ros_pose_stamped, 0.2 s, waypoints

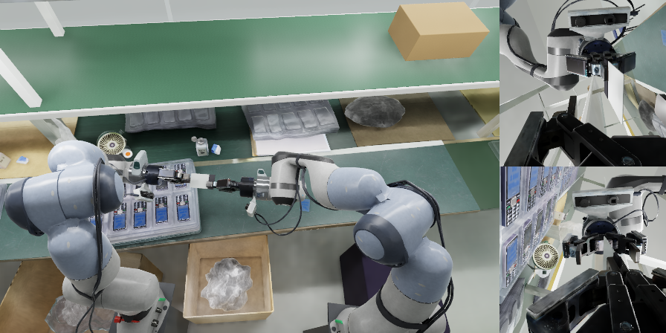R 392 195 256, -3 100 -3, -30 2 95, 4. L 404 265 261, 1 -100 0, 34 0 -94, 82. Camera -99 19 1221, 52 3 -85, 11 -99 3
right_pose: {position: {x: 0.3923, y: 0.1946, z: 0.2557}, orientation: {x: -0.119, y: 0.709, z: 0.689, w: 0.098}}
right_gripper: {position: 0.0040}
left_pose: {position: {x: 0.4043, y: 0.2648, z: 0.2606}, orientation: {x: 0.118, y: 0.697, z: -0.697, w: 0.124}}
left_gripper: {position: 0.0816}

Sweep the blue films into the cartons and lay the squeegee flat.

right_pose: {position: {x: 0.4026, y: 0.2032, z: 0.2593}, orientation: {x: -0.123, y: 0.699, z: 0.695, w: 0.116}}
right_gripper: {position: 0.0000}
left_pose: {position: {x: 0.4042, y: 0.2646, z: 0.2606}, orientation: {x: 0.117, y: 0.697, z: -0.697, w: 0.124}}
left_gripper: {position: 0.0810}
